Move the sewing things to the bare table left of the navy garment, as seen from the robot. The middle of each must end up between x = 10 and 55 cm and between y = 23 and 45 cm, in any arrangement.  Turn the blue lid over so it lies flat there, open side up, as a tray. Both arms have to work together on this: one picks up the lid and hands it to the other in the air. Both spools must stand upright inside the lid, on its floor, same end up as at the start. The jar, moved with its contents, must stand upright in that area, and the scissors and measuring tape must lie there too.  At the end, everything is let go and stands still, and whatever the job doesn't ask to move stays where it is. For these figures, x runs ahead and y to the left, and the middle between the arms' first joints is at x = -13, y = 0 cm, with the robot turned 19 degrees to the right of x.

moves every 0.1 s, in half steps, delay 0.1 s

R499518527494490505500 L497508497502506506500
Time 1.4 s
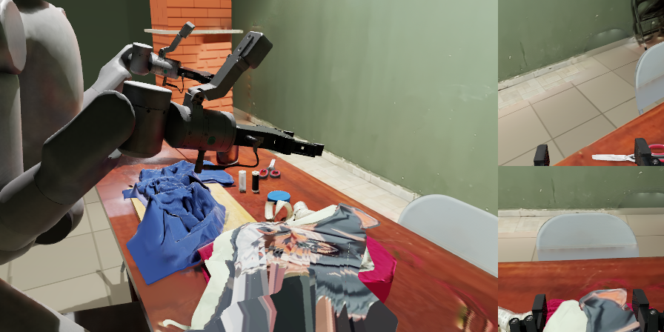C521 R519547401584526547548500413071e399575385 L482547555597525494494501400071e366575521

R500536554486480509500 L498516494505512512500
R501558582480468514500 L497524490505518519500
R500568601477462516500 L495530488506520523500
R499572609473460517500 L494530489509522524500
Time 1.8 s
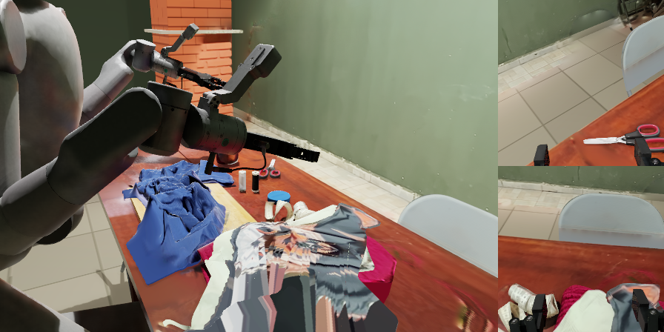C521 R519555413573537557562496422071e403573379 L481551554593535486484502401071e365573529

R499572609473458517500 L495530488509524524500
R501570608474458516500 L497530490508522525500
R503570607474460516500 L495532491508522525500
R501568608474460516500 L494532489509524524500e494440578
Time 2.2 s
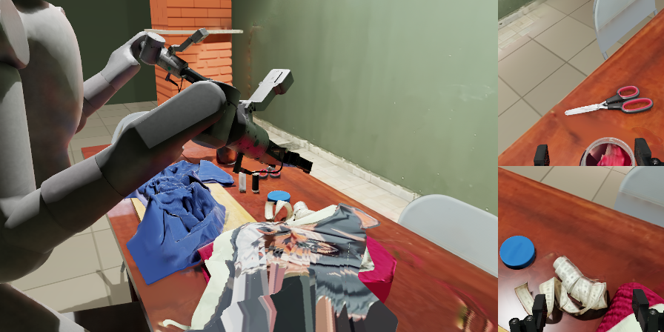C521 R518571436549556567583493445071e417568372 L480557551582551474468503405071e364565544

R503566607474458516500e611450502 L494530489509522524500e495432579
R504566606474458516500e616442518 L492532494510522525500
R506566601471460516500 L494532492510522525500
R505546581480470511500 L498522494507516518500
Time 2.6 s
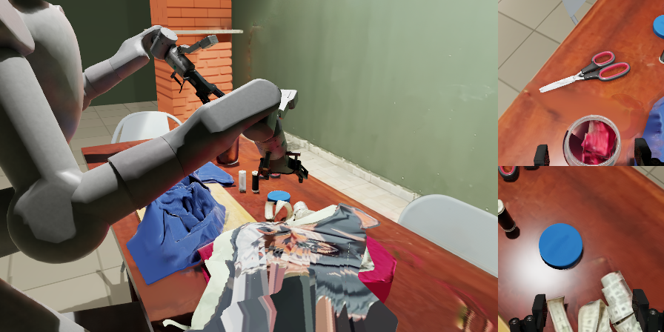C521 R518586457521573565596497472071e437559373 L478564548566566465452502412071e364553558

R506526560488478507500 L499514496505512512500e505450537
R503514526493490504500e534472513 L499508498502506506500e499462527
R502502512e516484497 L498504507
R503500497
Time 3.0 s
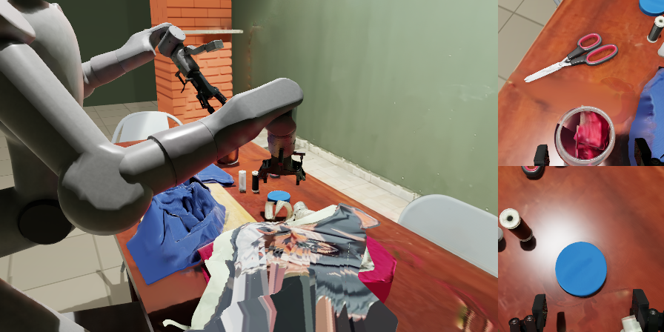C521 R518592467509579561599501485071e448553381 L478566548559572463446500416071e366545564

hold
hold
R499512514 L506514498
R496526529 L512528495
R493544542 L516540492
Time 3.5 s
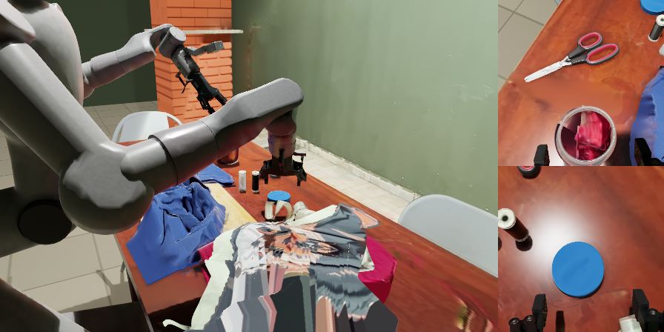C521 R518593469510579560599500484071e448553382 L478568548559572463446500416071e366545564

R493556545 L519544492e507504496
R494556534e499506521 L520540489e507502499
R495550522e500502513 L516536492
R500536510 L514524491
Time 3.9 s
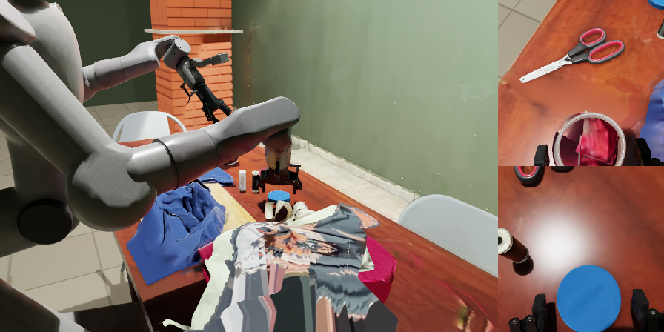C521 R518603476510579560599500485071e447555387 L482576546559572463446500416071e367547563

R498522510 L511514494
R498510507501500502474 L506504498500500500470
R497504503501500502474 L502500499500500500470
R497502503501500502483 L500500500500500500480
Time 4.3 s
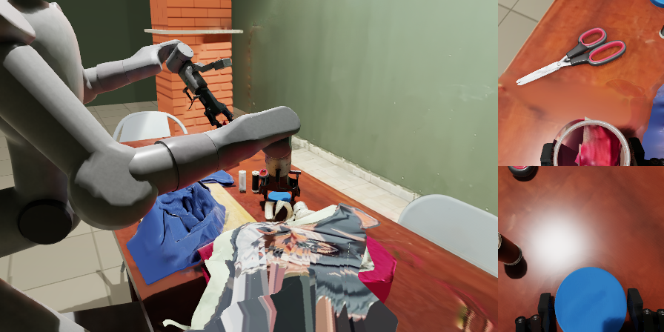C521 R518607477509579560599500485062e448555388 L484579545559572463446500416058e369548562

R497502503500500500485 L500500500500500500486
R497502503500500500485 L500500500500500500486
R497502503501500502485 L500500500500500500486
hold
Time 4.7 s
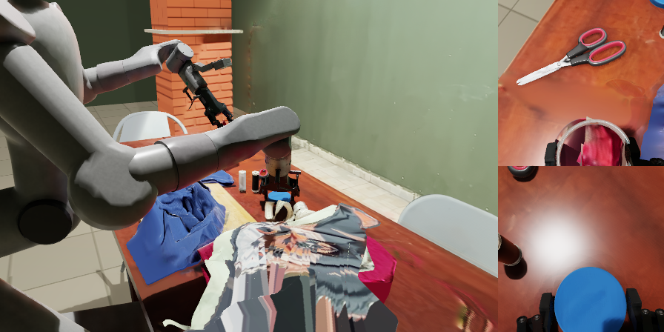C521 R518607477509579560599500484061e447555388 L484579545559572463446500416055e369548562

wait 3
R498474501503498497490 L501478502
R500446500506496498490 L500454503
R496408501525490487490 L494434531500492497490
R488386505543484477490 L489430559500484497490
R464400504548484476490 L482458588502476499490
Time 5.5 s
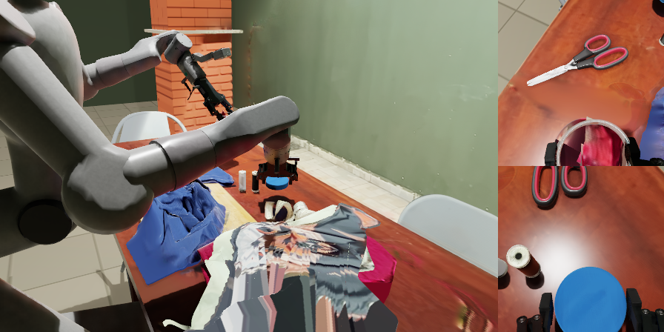C521 R516594479509570571600496491061e445556384 L483570549560572465450500413055e368546564

R448414506547484479490 L476484600500472500490
R432424512547482479490 L471502609500468500490e461486503
R428428513548482476490 L472502611500470500490e466488502
R423432514549482478490 L471502609501470502490
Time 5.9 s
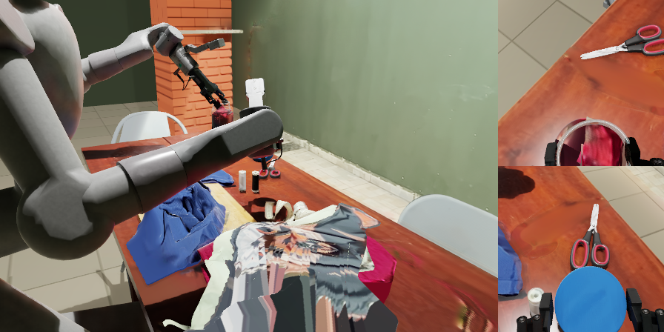C521 R504575482507538592598481501061e434563377 L478567569566572478468500405055e362543565

R423432514547482479490 L473498608500470500490
R423432517547482479490 L473498608500470500490
R422430518549482478490 L474500610500468500490
R423430517550482479490 L474500610500468500490
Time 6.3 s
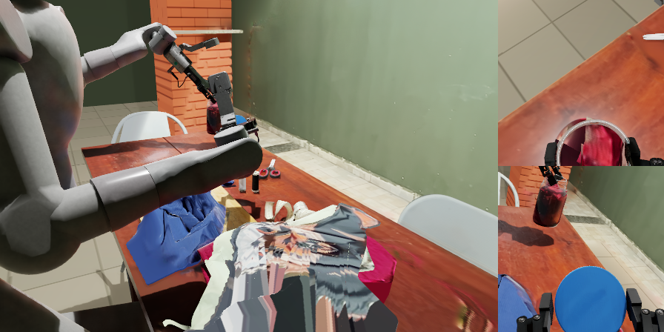C521 R488560486497503600593464504061e423568377 L473567591569572493489500401055e359542565

R423428517549482481490e481512521 L473500608500470500490
R424430518547482479490e491510523 L476510603500472500490
R423432520546480477490 L479518597502474499490
R423432520547480479490 L487544563499482498490
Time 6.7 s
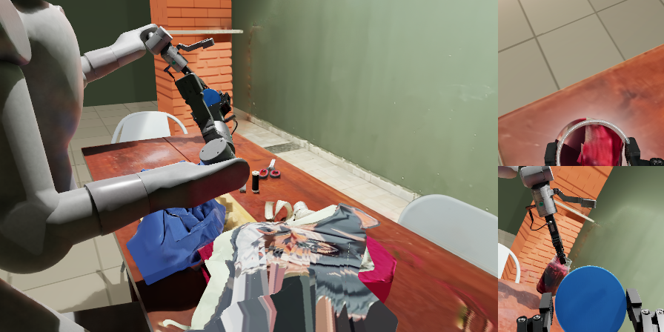C521 R471545489481470593586449501061e419571382 L467569613568572507510501401055e360542565

R424430518549482478490 L493564532499490498490
R443446516537486482490e525496524 L498552510e496512493
R463462512525490490490e532490505 L498530501e493502498
R483484504509494492490 L498508501500500500517
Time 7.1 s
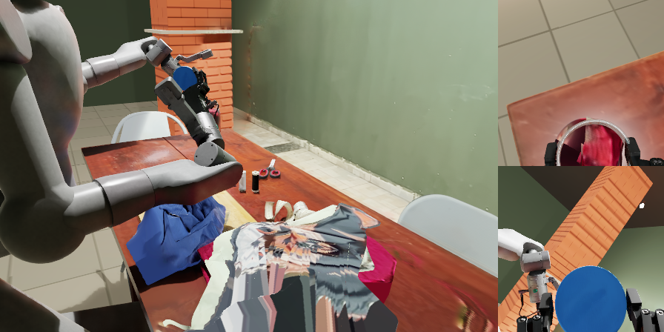C521 R458533492466447577579439493061e420572390 L466578619568572512517500401055e360545563

R494494502 L498502501500500500517
R503496500 L500498500500500500513
hold
hold
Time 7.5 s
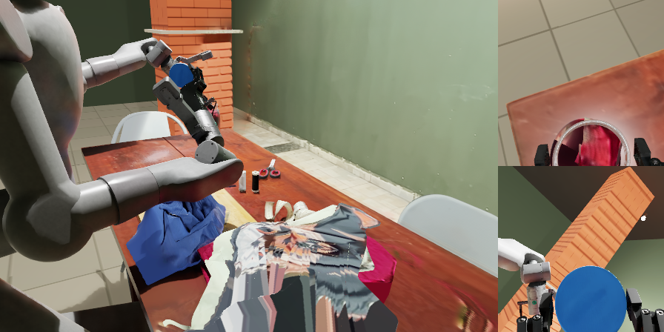C521 R456532493463446575578437493061e422571390 L466579619568572512517500401070e360545563

hold
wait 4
L486476499
L471450496
L462428469492506496500
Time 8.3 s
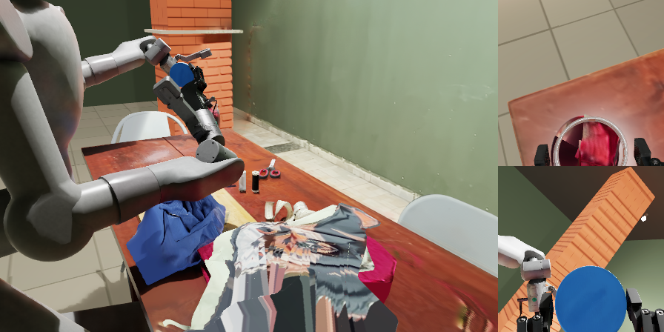C521 R456532492463446575577437493061e423571390 L464576619568572512517500401070e358544564

L459422441482512494500
L471438405470520489500
L485458378460528486500
L490470366454530486500
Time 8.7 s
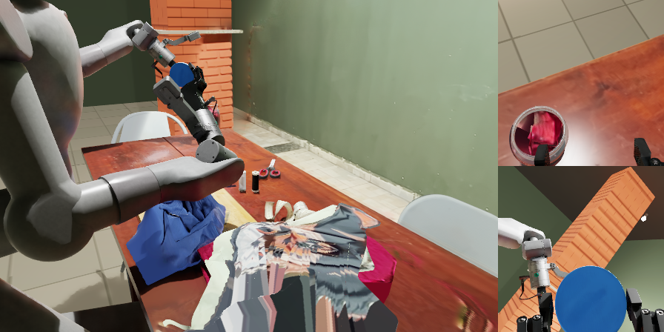C521 R456532492463446575577437493061e423571390 L458562603573568491505482402070e351541563

L490468368454528486500
L490468368454528486500e474498490
L493468369454528486500e475496492
L490476371457528489500
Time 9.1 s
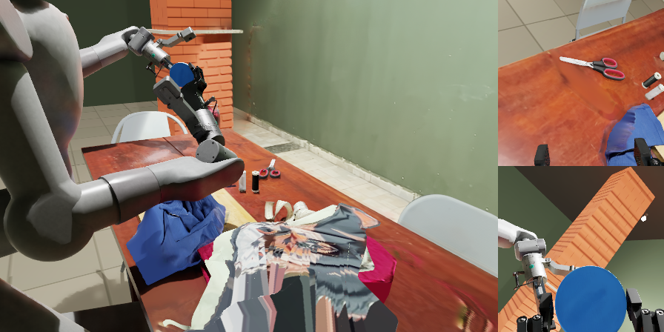C521 R456532492463446575577437493061e423571390 L457554575574549454480451415070e347543561

L490472366454530488500
L490468366453530487500
L493464366453530484500e499524480
L492464364453530484500e499524480
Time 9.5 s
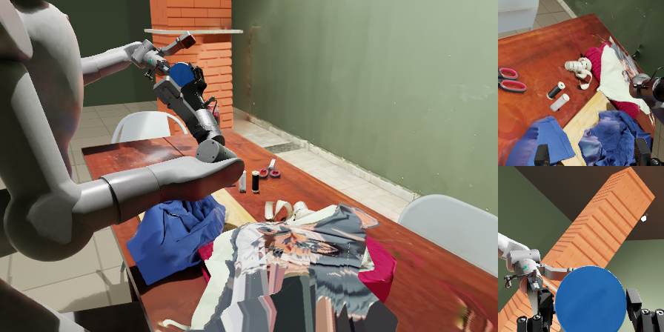C521 R456532492463446575577437493061e423571390 L455547547565522427459430442070e346548557

L490472366456530487500
L491468367454530486500
L491462367453530484500e521540469
L494470399464522488500e514520486
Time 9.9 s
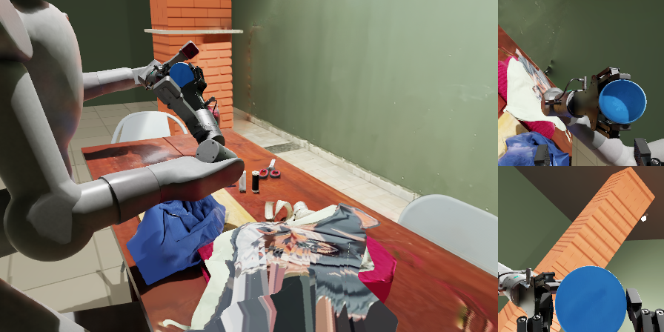C521 R456532492463446575577437493061e423571390 L453539520548489413442421478070e348555551

L496486429478516492500
L498492466489508496500
L498496488
Le499494506
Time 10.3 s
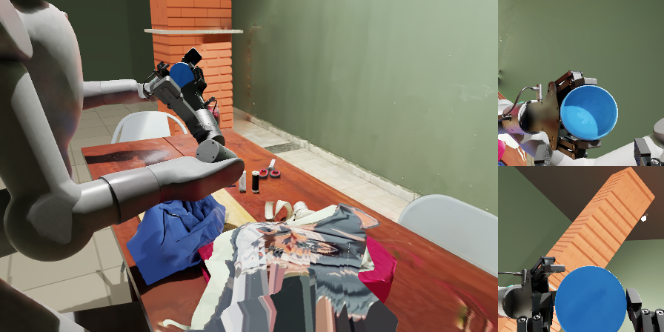C521 R456532492463446575577437493061e423571390 L452536508539475411438422495070e350558549

hold
hold
hold
hold
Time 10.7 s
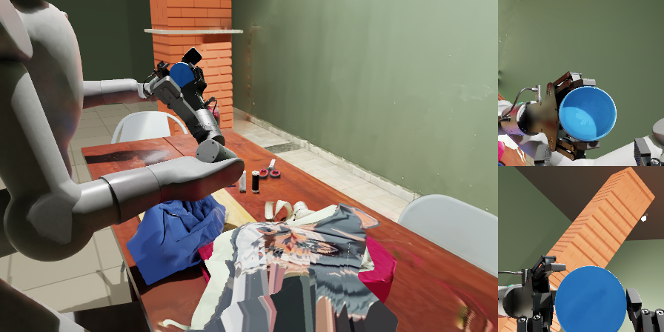C521 R456532492463446575577437493061e423571390 L452536508539475411437422495070e350557549

hold
L509492480
L519486461
L525478446e521508501
L529476437e524504504
L519484451
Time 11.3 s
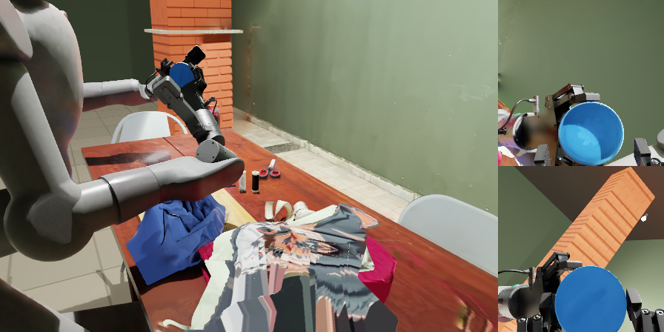C521 R456532492463446575577437493061e423571390 L456534500540475412438422495070e353560548

L510486471
L504492489500500497475
L502496496499500498475e498482523
L500498500500500500483e496480524
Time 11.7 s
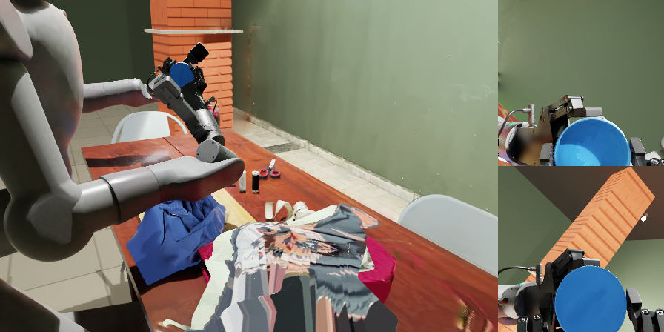C521 R456532492463446575577437493061e423571390 L458532494539474412437422495062e355560548

L500500500500500500486
L500500500500500500486
L500500500500500500486
hold
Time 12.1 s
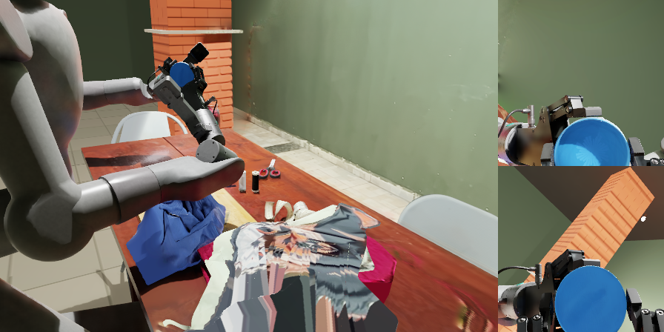C521 R457532492463446575577437493061e423571389 L458532494539474412437422495061e355558550

hold
R497500500500500500514
R497500500500500500511
R500500500500500500508
